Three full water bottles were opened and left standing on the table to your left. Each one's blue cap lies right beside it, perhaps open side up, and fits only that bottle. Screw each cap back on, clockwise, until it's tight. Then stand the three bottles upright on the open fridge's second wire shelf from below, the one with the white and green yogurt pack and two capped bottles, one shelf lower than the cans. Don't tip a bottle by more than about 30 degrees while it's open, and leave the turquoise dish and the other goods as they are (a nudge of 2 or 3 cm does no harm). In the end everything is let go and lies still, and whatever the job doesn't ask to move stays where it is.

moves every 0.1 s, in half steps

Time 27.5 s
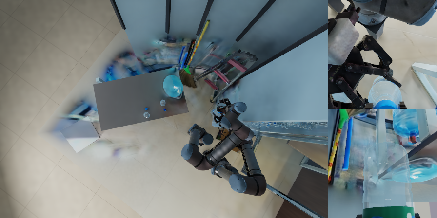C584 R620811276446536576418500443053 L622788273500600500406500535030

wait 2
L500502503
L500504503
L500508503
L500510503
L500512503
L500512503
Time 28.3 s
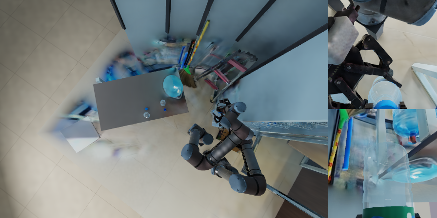C584 R620811276446536576418500443053 L622789273500600500406500535030

L500512503
L498512501
L498512501
L498512501
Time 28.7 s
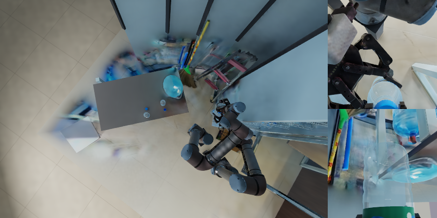C584 R620811276446536576418500443053 L622791273500600499406500535030

L498512501
L500512503
L501510502502504499490
L501508502502508499490
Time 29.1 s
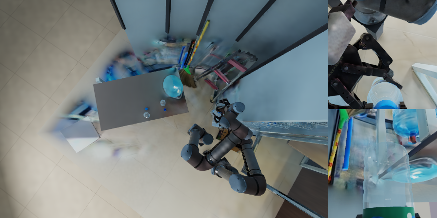C584 R620811276446536576418500443053 L622792273500600500406500535030

L500506500502512499490
L500506500500514500490
L500506500500516500490
L500506500500516500490
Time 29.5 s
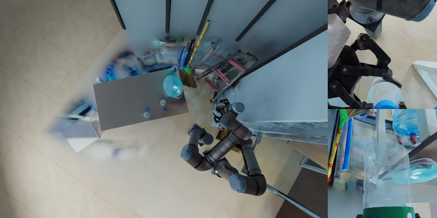C584 R620812276447536576418499443053 L622793273501600500408501540030

L500506500500536500490
L500504500500556500490
R499496498 L500504500500576503490
R499496498 L500504500500588503490
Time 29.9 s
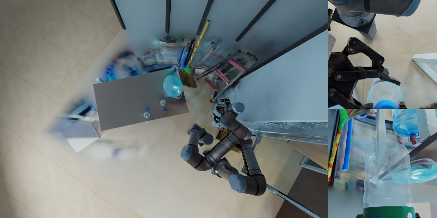C584 R620812276447537576418499443053 L622793273501600500418500557030

R499496498 L499504498500596503490
R499496498 L499504498498598501490
R499496498 L499504498500600500490
R500496500 L499504498500600500490
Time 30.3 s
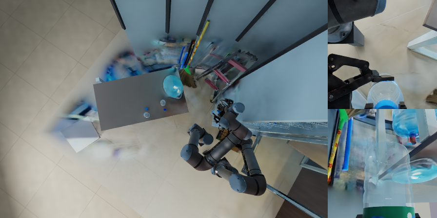C584 R620812276446536576418499443053 L622793273500600500448500585030

R500496500 L497502500500600500490
L497502500500600500490
L498502501500600500490
L498502501500600500490
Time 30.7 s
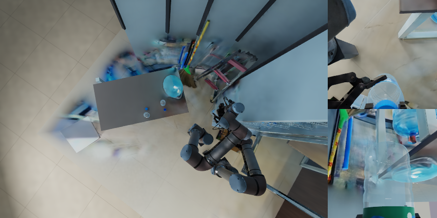C584 R620811276446536576418500443053 L622793273500600500487500599030

L500502500500600500490
L500504500500600500490
L500504500500600500490
L500504500500600500490
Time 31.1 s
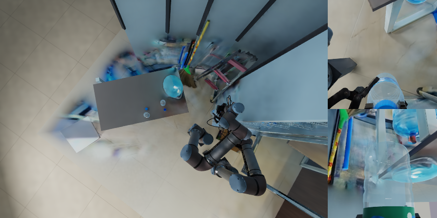C584 R620811276446536576418500443053 L622794273501600500528500596030

L500504500500600500490
L500504500500600500490
L499504498501598502490
L499504498500598500490
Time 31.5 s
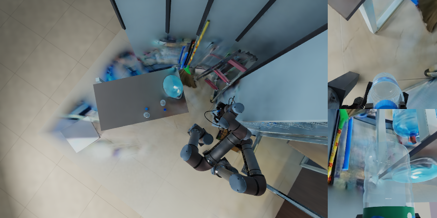C584 R620811276447536576418500443053 L623794274501600500565499576030

L499504498500600503490
L499504498498600501490
L499504498498600501490
L499504498498600501490
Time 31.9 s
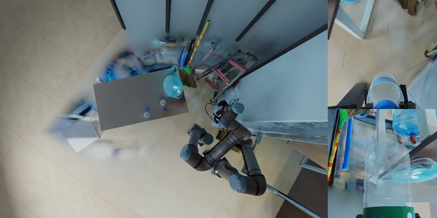C584 R620811276446536576418499443053 L623794273500600500590500543030

L499504498498600501490
L500500500500500500490
L500500500500500500490
L501498502500482500490
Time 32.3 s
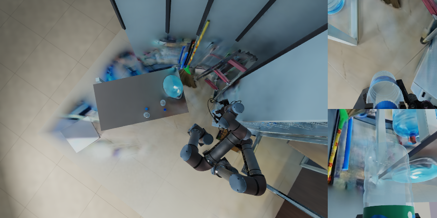C584 R620811276446536576418500443053 L623794273500600500597500523030

L501496502500482500490
L501494502500490500490
L500492500
L500492500
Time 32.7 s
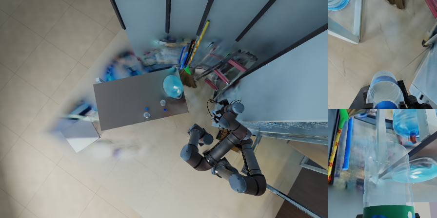C584 R620811276446536576418500443053 L623794273500600500596500528030

L500494500
L500496500
L501496502
hold
L501496502500516500490
L501498502500532500490
R500504500 L501498502502548499490
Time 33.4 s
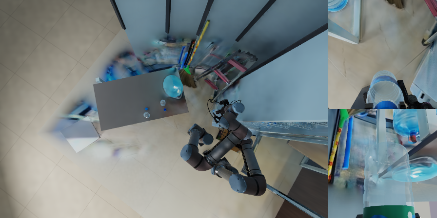C584 R620811276446536577418500443053 L623793273500600500597500524030

R500504500 L500498500502558499490
R500504500 L500498500502546499490
R500504500 L500500500502532499490
R500504500 L500500500500518500490
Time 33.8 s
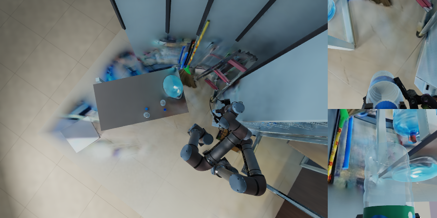C584 R620811276446536577418500443053 L623793273500600500600500505030

R500504500 L500500500500510500490
R500504500
R500504500
R500504500
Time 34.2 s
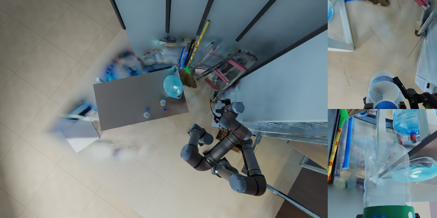C584 R620811276446536576418500443053 L623793273500600500600500501030

R500504500
R500504500 L500502500500500500520
R500504500 L500502500500500500520
R500504500 L500502500500500500520
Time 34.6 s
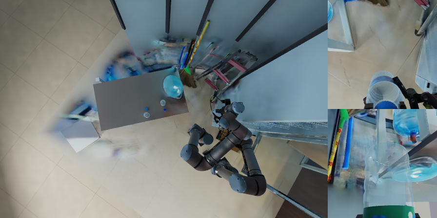C584 R620811276446536576418500443053 L623793273500600500600500501031

R500504500 L500502500500498500520
L500454500500498500518
L500404500
L500406500
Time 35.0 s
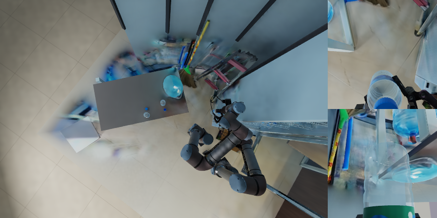C584 R620811276446536576418500443053 L623789273500600500600500501050

L500424500
L500454500
L500476500
L500490500
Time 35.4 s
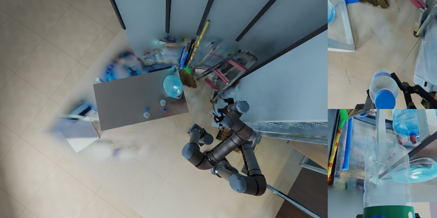C584 R620811276446536576418500443053 L623781273500600500600500502050

hold
L500506500
L500510500
L500510500
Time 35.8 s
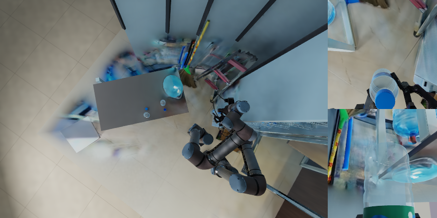C584 R620811276446536576418500443053 L623780273500600500600500502050

L500510500
L500506500
hold
hold
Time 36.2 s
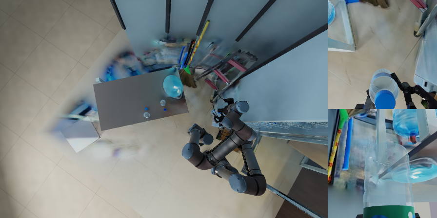C584 R620811276446536576418500443053 L623781273500600500600500502050

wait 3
R512496499500506500490
R547488492497518500490
R597476479493540498490
R660464458489562496490
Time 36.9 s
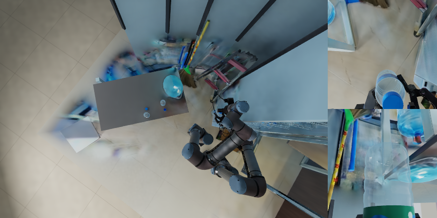C584 R625810276452537580414499449053 L623781273500600500600500502050

R716458427486586495490
R763456389485606497490
R714466401489586499490
R730472366489596499490
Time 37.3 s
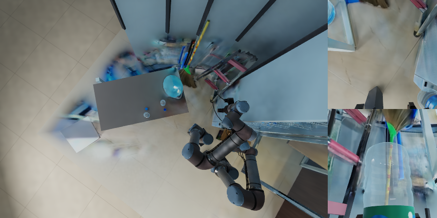C584 R652805266485543589401499484053 L623781273500600500600500502050

R736478334492602499490
R687486359494584499490
R694490329497592500490
R686496309499594498490
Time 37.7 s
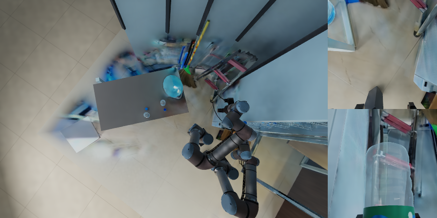C584 R677802248519545587402499522053 L623781273500600500600500502050

R643498345499574498490
R634502337502574499490
R614506350502564499490
R591506372502554499490
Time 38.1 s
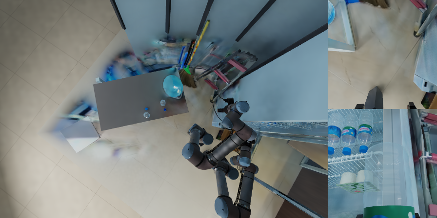C584 R694802228545545577414500551053 L623781273500600500600500502050

R563506409502538499490
R537504444502524499490
R520504470502512499490
R509502486
